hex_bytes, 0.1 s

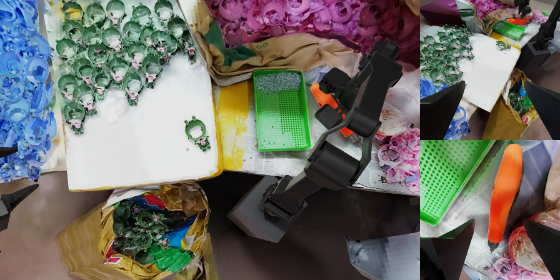R 363 824 315, 7 100 4, 75 -8 65, 74. L -372 613 107, 63 63 45, 59 -1 -81, 86. Camera 905, 0 96 26, 100 0 0

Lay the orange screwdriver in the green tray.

80280281280080281523D800800800800800800000
